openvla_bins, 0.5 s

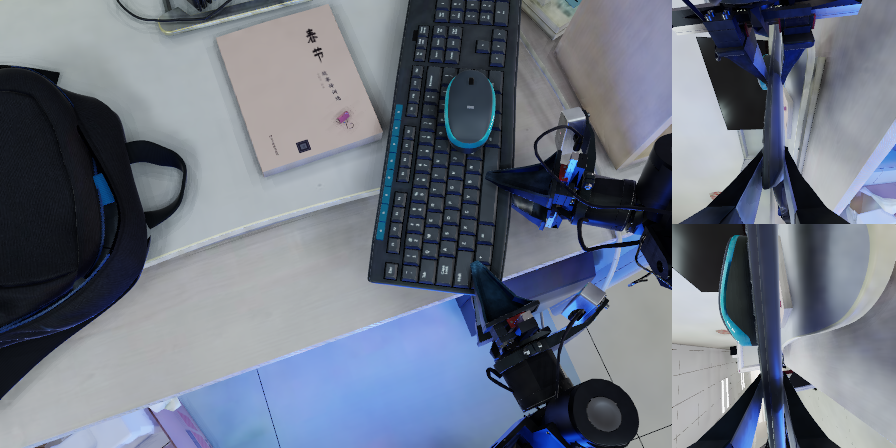R 187 -47 727, -95 -20 25, 15 40 90, 22. L 157 58 687, -39 -84 38, 11 37 92, 21. Camera 795, 0 -33 -94

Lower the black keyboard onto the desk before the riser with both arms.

128 128 129 128 127 128 0 128 127 127 127 126 128 0
